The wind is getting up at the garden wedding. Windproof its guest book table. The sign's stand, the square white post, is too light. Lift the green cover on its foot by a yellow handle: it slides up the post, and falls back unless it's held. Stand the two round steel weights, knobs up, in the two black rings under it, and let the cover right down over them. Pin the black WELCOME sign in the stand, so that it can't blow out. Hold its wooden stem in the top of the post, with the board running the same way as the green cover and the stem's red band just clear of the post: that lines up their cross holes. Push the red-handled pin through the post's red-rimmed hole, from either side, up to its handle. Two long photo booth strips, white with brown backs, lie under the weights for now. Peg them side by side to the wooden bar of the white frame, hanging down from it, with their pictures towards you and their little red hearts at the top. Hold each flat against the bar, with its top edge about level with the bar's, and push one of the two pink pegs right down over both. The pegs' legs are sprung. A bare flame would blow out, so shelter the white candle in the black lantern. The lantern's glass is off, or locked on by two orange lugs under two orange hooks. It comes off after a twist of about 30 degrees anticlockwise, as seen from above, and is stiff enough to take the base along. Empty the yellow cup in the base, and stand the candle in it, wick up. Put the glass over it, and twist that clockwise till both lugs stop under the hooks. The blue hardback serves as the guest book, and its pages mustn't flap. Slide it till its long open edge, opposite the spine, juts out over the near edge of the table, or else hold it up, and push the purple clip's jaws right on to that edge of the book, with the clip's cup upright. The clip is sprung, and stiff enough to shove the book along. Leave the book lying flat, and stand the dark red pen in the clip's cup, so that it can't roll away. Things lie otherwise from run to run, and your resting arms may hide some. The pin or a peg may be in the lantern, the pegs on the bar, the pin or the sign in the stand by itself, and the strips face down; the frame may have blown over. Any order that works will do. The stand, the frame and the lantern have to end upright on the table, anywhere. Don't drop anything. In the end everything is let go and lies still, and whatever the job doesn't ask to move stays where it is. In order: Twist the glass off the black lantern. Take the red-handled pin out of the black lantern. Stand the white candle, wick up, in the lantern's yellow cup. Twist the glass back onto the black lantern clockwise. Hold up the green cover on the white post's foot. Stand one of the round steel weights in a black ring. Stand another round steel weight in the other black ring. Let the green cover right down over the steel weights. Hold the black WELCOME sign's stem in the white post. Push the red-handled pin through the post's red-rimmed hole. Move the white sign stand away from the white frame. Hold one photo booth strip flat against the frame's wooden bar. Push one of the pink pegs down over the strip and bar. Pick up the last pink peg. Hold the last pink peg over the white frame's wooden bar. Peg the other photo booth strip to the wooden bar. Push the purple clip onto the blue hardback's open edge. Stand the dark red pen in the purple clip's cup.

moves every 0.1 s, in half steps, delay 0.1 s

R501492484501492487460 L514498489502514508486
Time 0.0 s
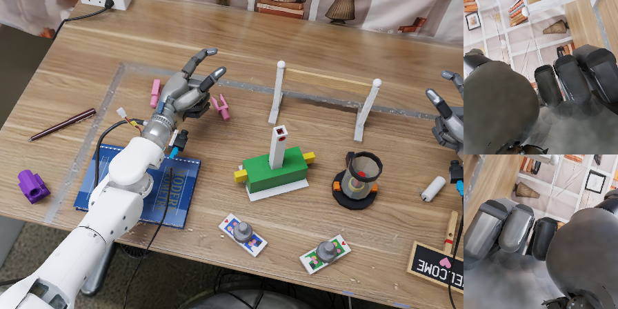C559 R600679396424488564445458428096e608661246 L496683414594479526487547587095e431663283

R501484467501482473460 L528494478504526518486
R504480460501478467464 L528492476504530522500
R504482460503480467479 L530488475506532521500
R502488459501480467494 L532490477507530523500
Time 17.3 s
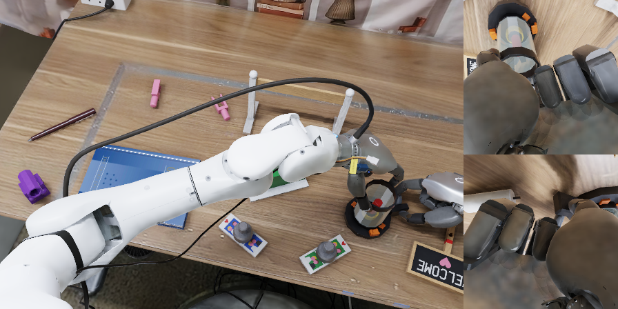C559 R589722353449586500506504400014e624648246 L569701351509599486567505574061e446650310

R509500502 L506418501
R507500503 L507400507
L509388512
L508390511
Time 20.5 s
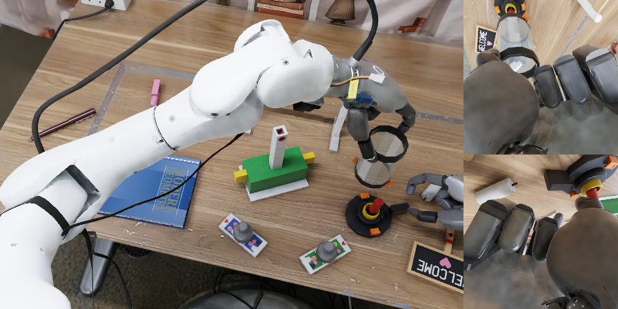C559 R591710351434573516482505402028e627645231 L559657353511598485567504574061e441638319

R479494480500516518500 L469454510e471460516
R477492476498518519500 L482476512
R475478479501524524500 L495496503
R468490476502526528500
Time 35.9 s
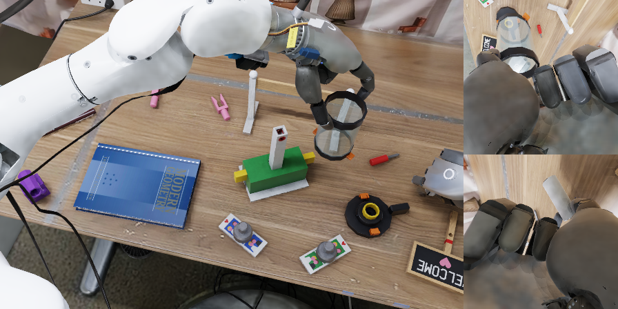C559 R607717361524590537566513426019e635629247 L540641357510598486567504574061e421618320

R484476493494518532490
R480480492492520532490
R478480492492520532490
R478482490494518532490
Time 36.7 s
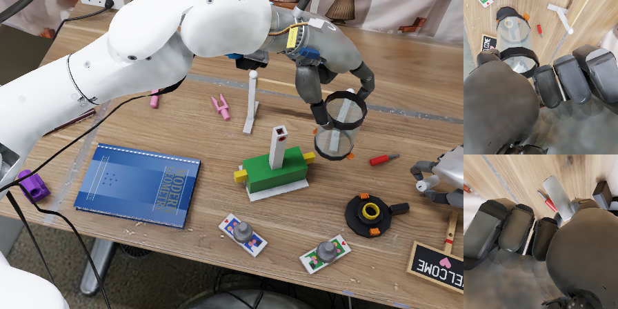C559 R598708358487596526532529410019e635631240 L540641357510598486567504574061e421618320

R471486490494518532490
R473486487492518532490
R471486488492518532490
R471488488492518532490
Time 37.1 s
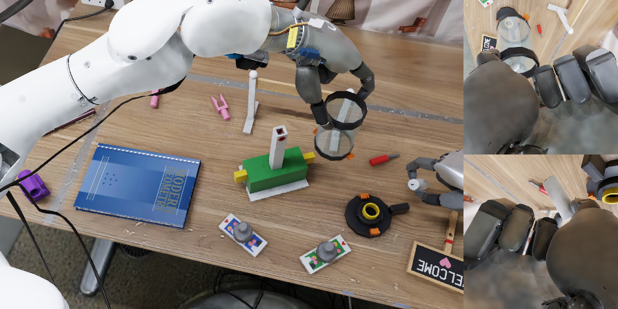C559 R592704357468591525513530406019e635632236 L540641357510598486567504574061e421618320

R469486486493518534490e489520468
R470488486492518532490e487522466
R471486488493520534490
R469486488493520534490
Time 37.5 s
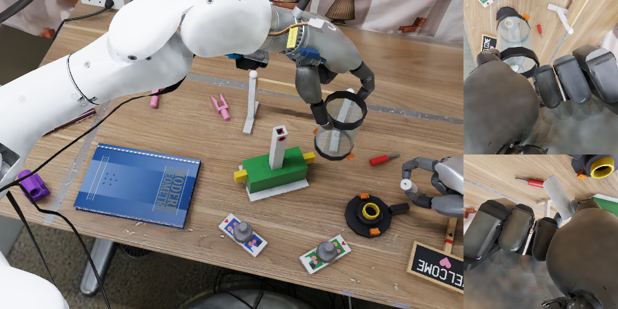C559 R587701355450583526493526404019e633635231 L540641357510598486567504574061e421618320

R467488486493518534490
R464488485493518534490
R467488486494518532490
R465490487494518532490
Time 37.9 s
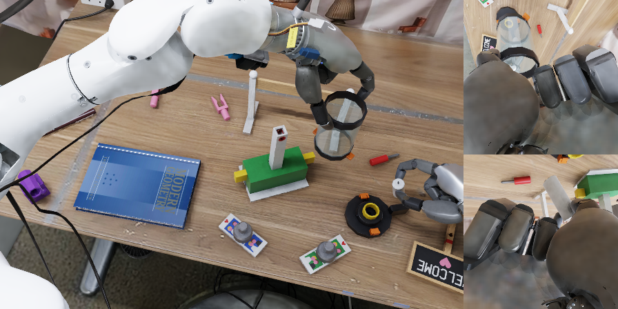C559 R581698353436570530474518405019e632637225 L540641357510598486567504574061e421618320

R465492487493518534490e479528466
R467500486493518534490e473534467
R471508488493520534490
R484518493494512522490
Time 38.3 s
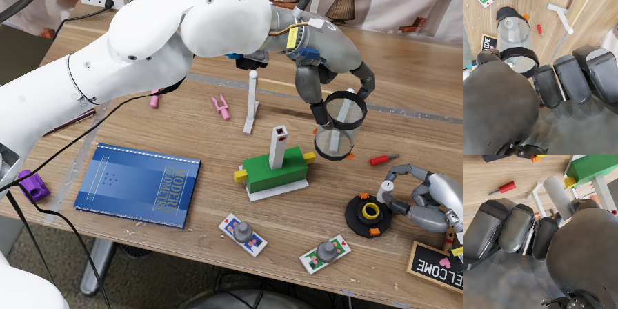C559 R575696351425555537459506409019e628642220 L540641357510598486567504574061e421618320

R491522496498504509490
R500518500
R498514500
R498514500
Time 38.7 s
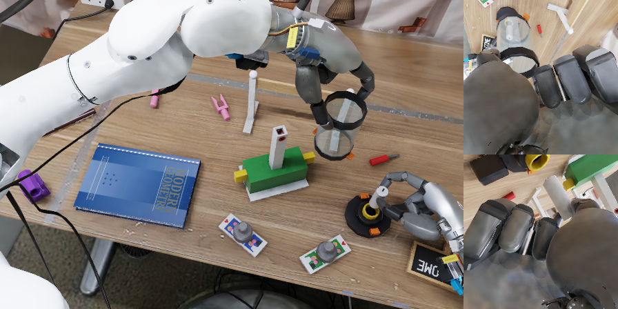C559 R573700350423551539455501410019e625646218 L540641357510598486567504574061e421618320

R498514500
R498514502498500502490
R498506502
hold
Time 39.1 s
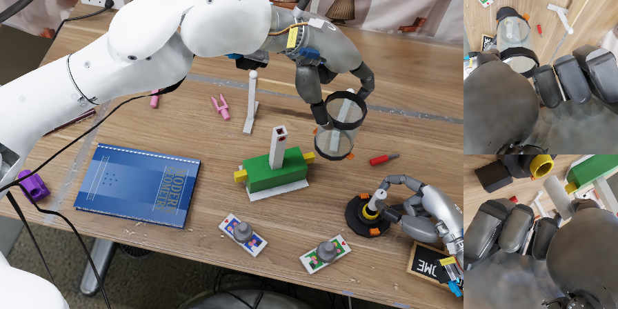C559 R573703350423551539455501410019e624647219 L540641357510598486567504574061e421618320

hold
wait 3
R498506500
R500512500498500502490
R504516499
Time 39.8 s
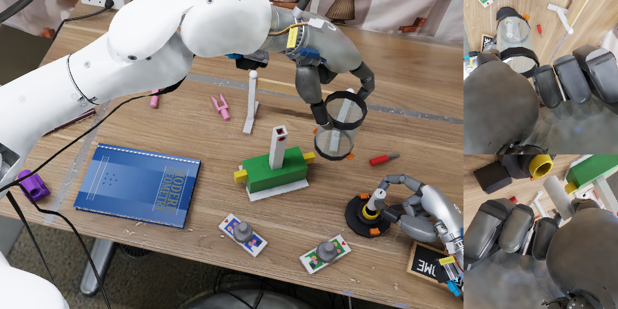C559 R573704350423550539455500410019e623648219 L540641357510598486567504574061e421618320

R506516499498500502490
R504516499
R502516500
R500516500
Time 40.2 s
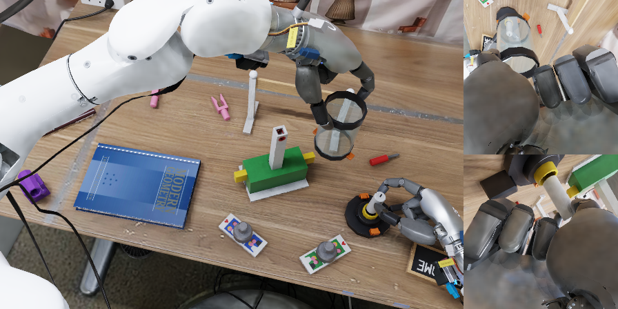C559 R574706350422549538455499410019e622649220 L540641357510598486567504574061e421618320

R500516500
R500516500
R500518500
R502516502
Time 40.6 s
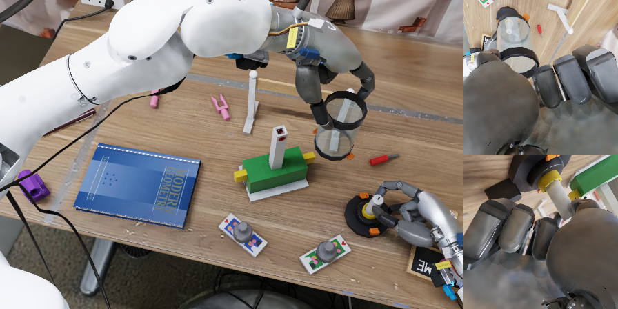C559 R573709350422549538456499410019e621651221 L540641357510598486567504574061e421618320

R502516502
R502510500
R500506500
R502506500
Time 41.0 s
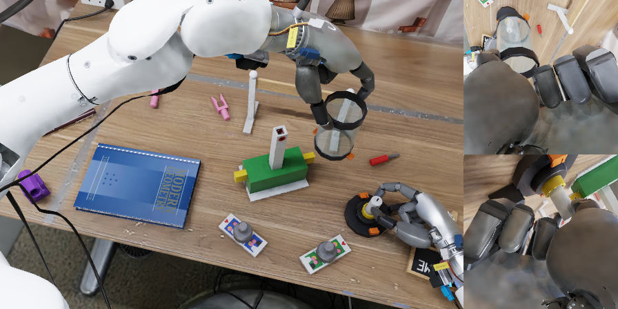C559 R574711350422549538456499410019e620652222 L540641357510598486567504574061e421618320

R502506498
R502506498
R502506498
R502504498
R502504498
R500500500
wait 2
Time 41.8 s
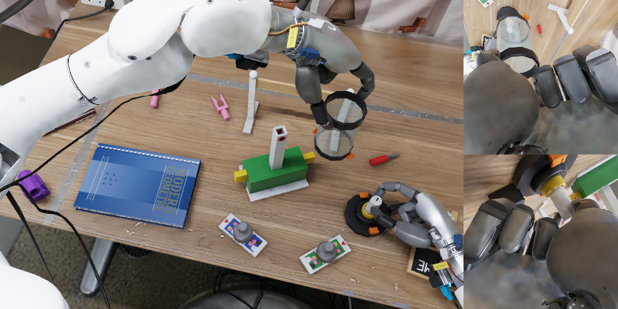C559 R573711350422549538456499410019e620652222 L540641357510598486567504574061e421618320

hold
hold
R502500500500500500516
R500500500500500500516
R500500500500500500511
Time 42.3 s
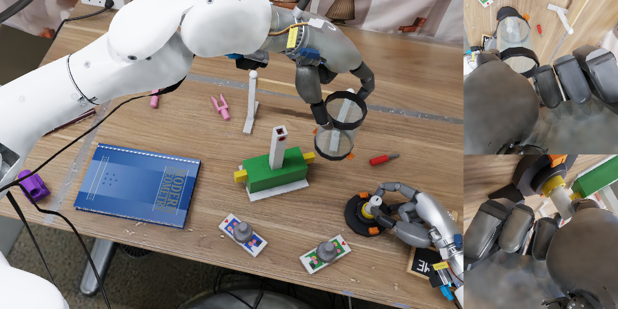C559 R573712350422549538455499410023e620652222 L540641357510598486567504574061e421618320

R500496500
R500496502
R498496502
hold
R517484494 L514516497
R534470485 L529534494
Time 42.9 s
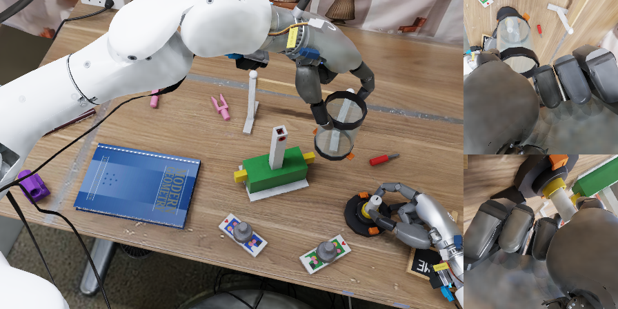C559 R574711350422549538456498410029e621651221 L540641357511598486567503574061e422619320

R537476482500492492500 L536546488
R525488483498484482500 L536548486
R509508502497480476500 L536546488498500500490
R492522522499478474500 L536546488
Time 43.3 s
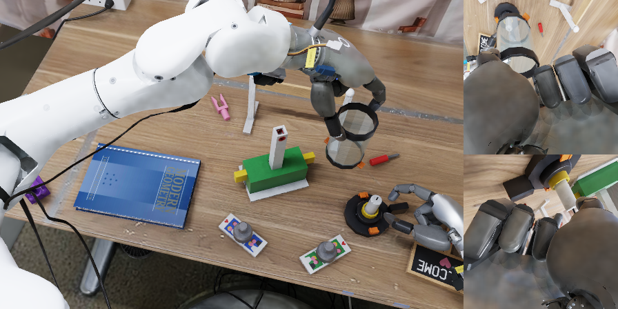C559 R579708347423556532462501407029e626645221 L547648356511599487567503575061e425622321

R507506533499476476500 L536548486
R530484537499476476500 L536548488
R552472536501478473500 L536548488
R557472527501478473500 L536546488500500500490
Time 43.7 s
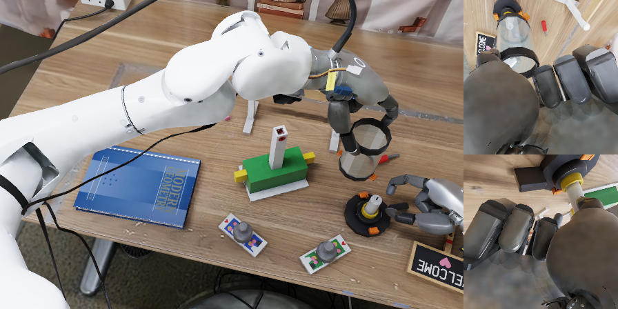C559 R582709351430570517480504402029e628644230 L554657355511599487567503575061e430627321

R558482513499478474500 L536546486
R560488504499478474500 L538546484
R547506500499480476500 L540544486
R535520501499480476500 L542540487
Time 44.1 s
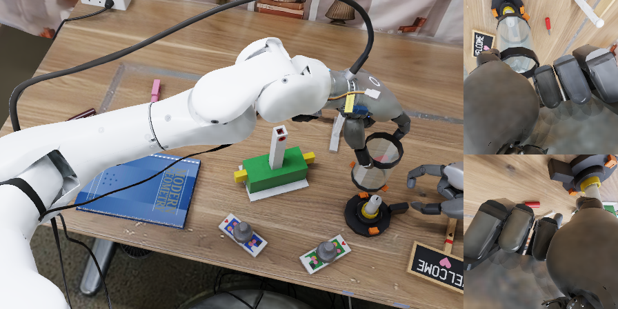C559 R593707353443582506497505400029e631639238 L561665354511599488566502575061e436631322

R506538501499488486500 L540540488
R489546504 L538542488
R485534499 L525550491
R494512499 L512556491
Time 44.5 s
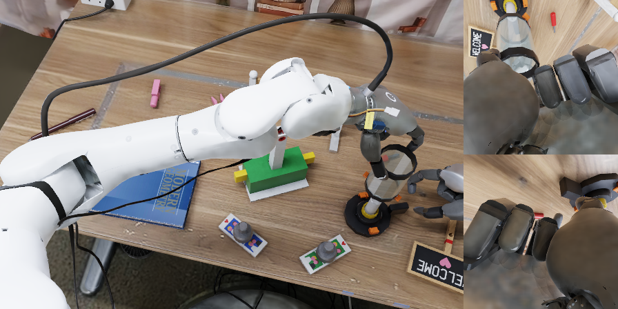C559 R594714352450586502505505400029e630640243 L569672352511599487566502575061e442634322

R501498504 L503562493
L501562494
L501558494
L501548494
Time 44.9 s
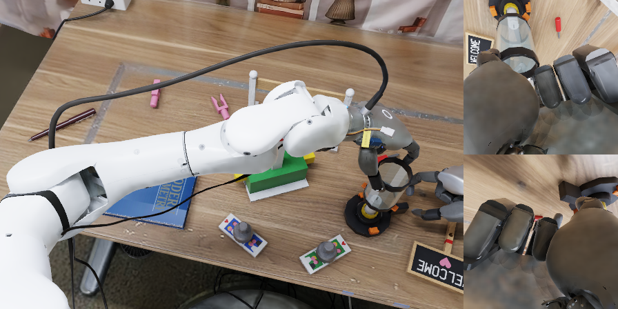C559 R594715353450586502504505400029e629641243 L570683352511599487566502575061e443638320

L501540494
L499524496
L499520496
L502518498
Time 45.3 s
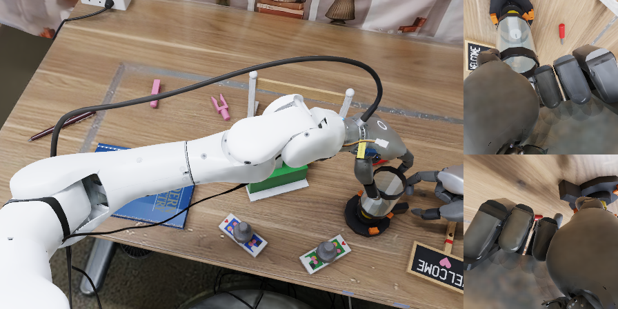C559 R594715353450586502504505400029e629641243 L569689352511599487566503575061e443640318

L501522496
L501520496
L501518496
L501518496
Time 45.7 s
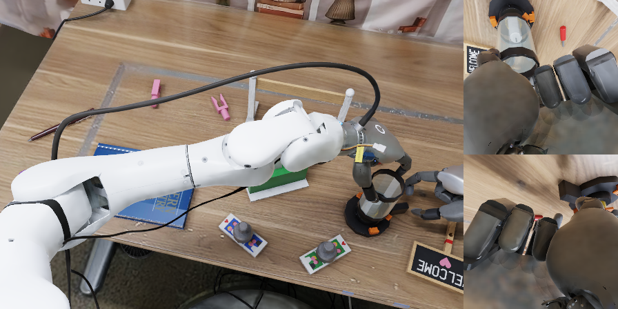C559 R594715353450586502504505400029e629641243 L569692352511599487566503575061e443641318

L501516496
L501512496
L501506496
L501502496
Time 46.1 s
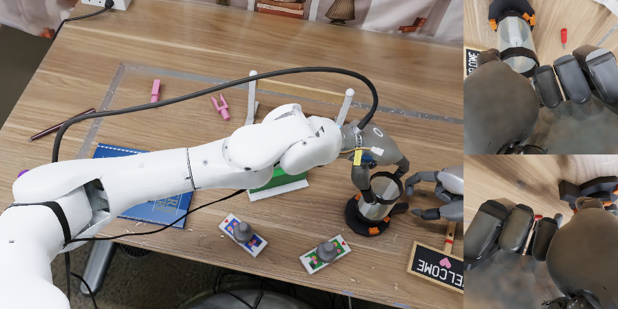C559 R594715353450586502504505400029e629641243 L569695352511599487566503575061e443641317

L501502496
L501502496
L501502496
L501500496
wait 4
R496504501
R494510499
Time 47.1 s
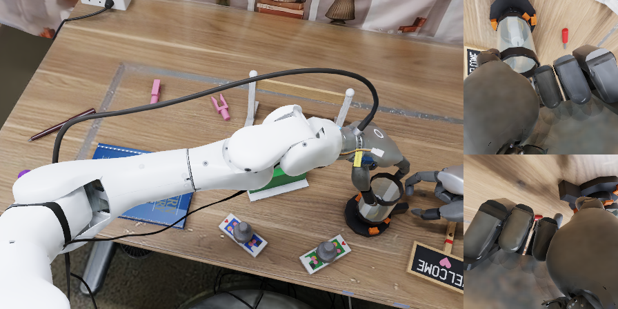C559 R594715353450586502505505400029e629641244 L569695351511599487566503575061e443641317

R492514500
R494514499
R492514502498502500500
R494514501
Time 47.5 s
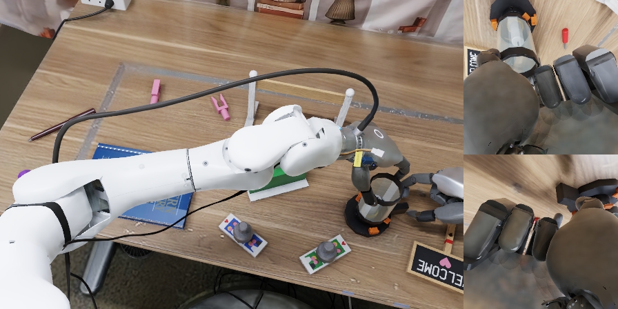C559 R592717353449586502505505400029e628642244 L569695351511599487566503575061e443641317

R492514500
R494514499
R494514499
R494514499
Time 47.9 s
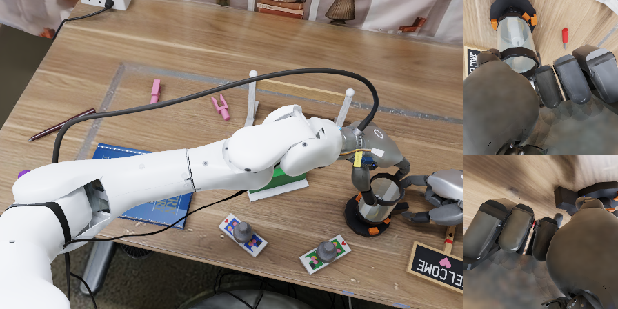C559 R591720353449586502504504400029e627644244 L569695351511599487566503575061e443641317

R492514502
R494512501
R498506500
hold
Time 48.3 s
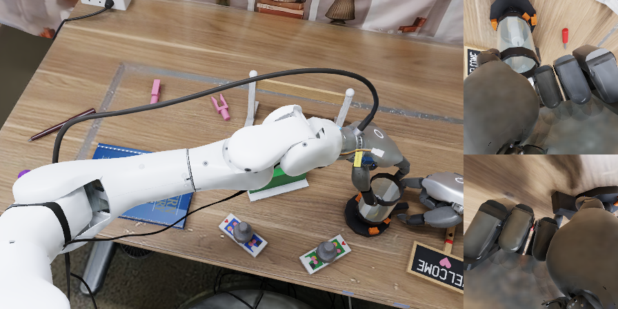C559 R589722353449586502504504400029e626645245 L569695351511599487566503575061e443641317

hold
hold
R500500502500502500469
R500500500500502500469
R500500498500500500490
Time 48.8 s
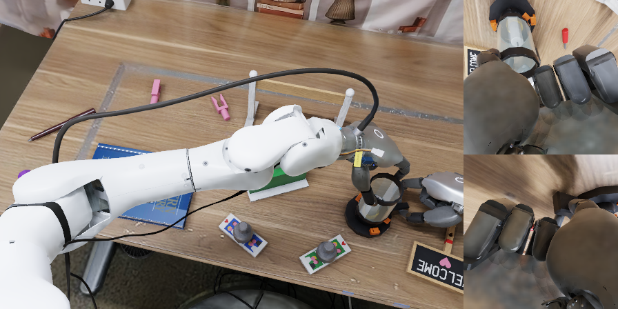C559 R589722353449586502503504400013e626645245 L569695351511599487566503575061e443641317

R502500500500500500490
R502500500500500500490
hold
hold
